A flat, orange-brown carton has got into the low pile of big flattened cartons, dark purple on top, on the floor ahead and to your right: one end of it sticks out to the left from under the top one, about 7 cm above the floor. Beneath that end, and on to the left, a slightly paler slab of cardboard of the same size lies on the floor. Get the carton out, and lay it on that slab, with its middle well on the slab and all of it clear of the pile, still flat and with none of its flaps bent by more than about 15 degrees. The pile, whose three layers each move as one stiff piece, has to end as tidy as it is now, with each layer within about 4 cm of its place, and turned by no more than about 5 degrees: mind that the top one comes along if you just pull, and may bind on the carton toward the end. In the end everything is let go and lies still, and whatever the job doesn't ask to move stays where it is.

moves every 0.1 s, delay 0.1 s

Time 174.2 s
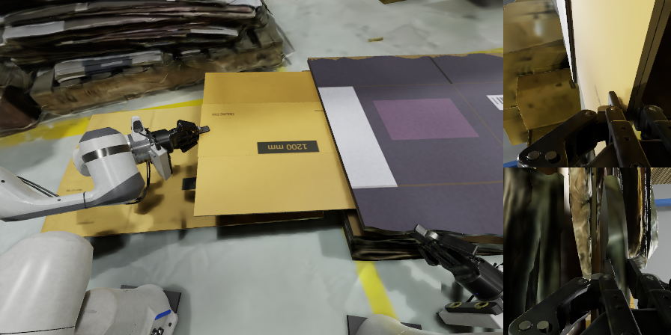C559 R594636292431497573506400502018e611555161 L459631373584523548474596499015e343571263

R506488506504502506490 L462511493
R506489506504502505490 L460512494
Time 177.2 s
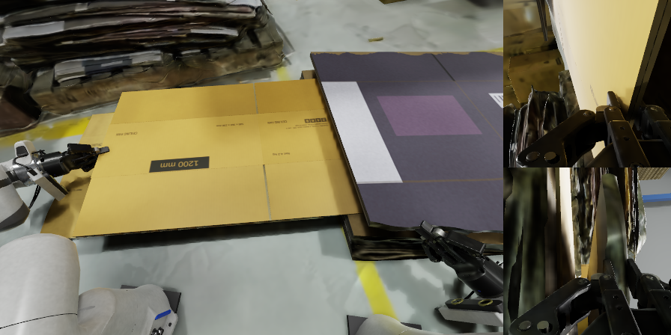C559 R597633293433491574511401498018e611559160 L371642364582526550471596498017e346552239

R498503500 L455524503499504502490
R498504500 L456526503500503502490
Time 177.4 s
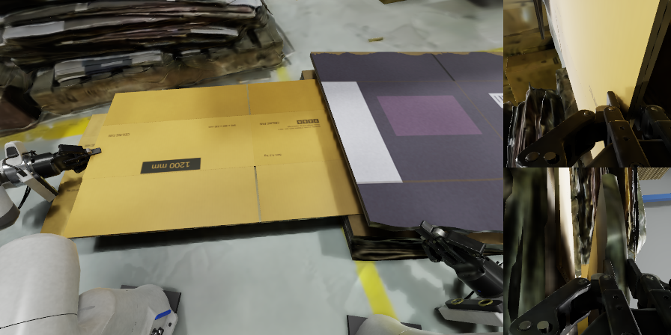C559 R597633293433491574511401498018e611559160 L364642363582528550469595498018e346554239

R498506500 L455529503499503502490
R498508500 L455530503499503502490
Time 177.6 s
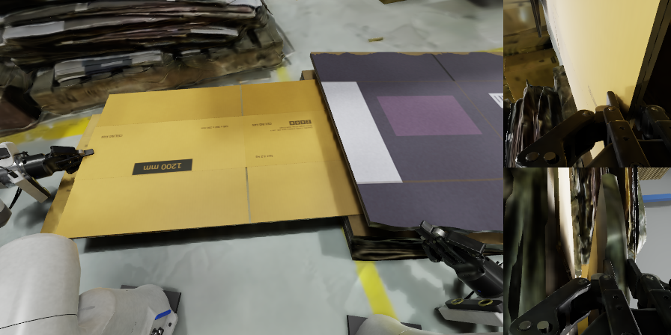C559 R597633293433491574511401498018e611559160 L357644363582528550468595498018e345556240

R498509499 L456530503499503503490
R499511499499500498490 L455531503499503503490
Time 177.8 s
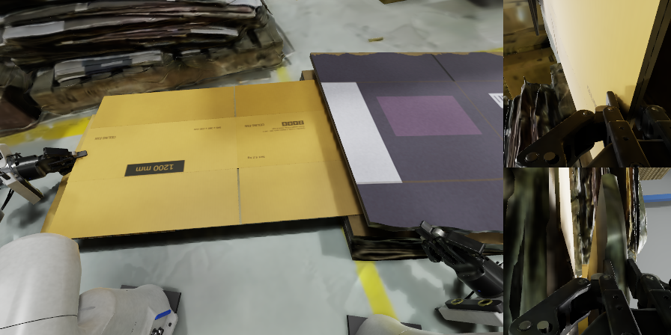C559 R596633293433491574511401498018e611559160 L351645362582529550467594498019e344558241

R499512499 L454532502499503504490
R499513499498500497490 L456533502498503504490
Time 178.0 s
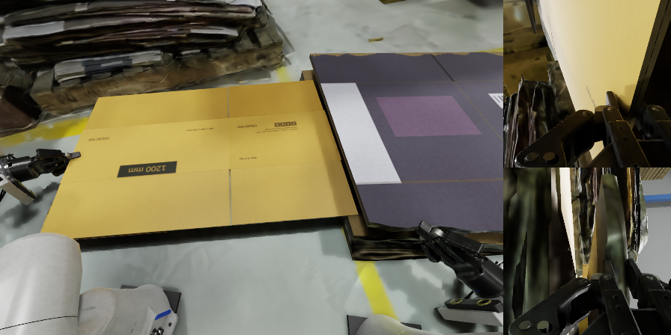C559 R596634293433492574510401498018e611559160 L344646362581531550466594498019e343561242

R499514499495499493490 L455535502498503505490e491542522
R500515499491499488490 L455536502498503505490e492544524
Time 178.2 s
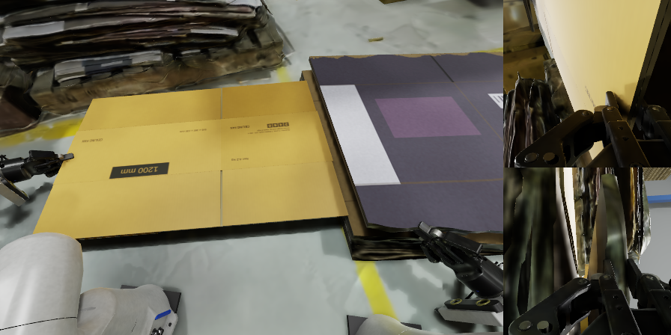C559 R596635293433494574508400499018e612558160 L337648362580533550463593498020e342563244

R500513499490499488490 L465533502498503502490
R500512498487499484490 L465534503498503502490
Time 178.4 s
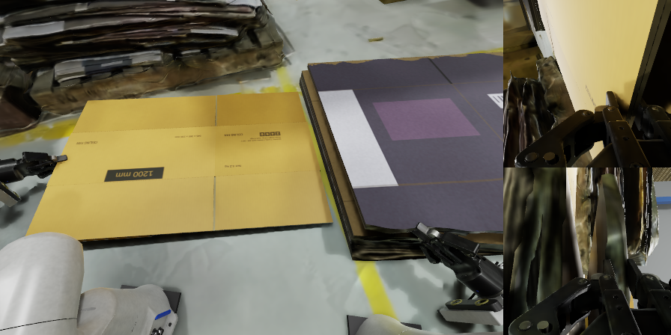C559 R596637293432499573504400502018e612556161 L330649361579535550460592498019e342566246

R500512497485500482490 L465535502498503502490
R501515497482500479490 L469535503498503503490
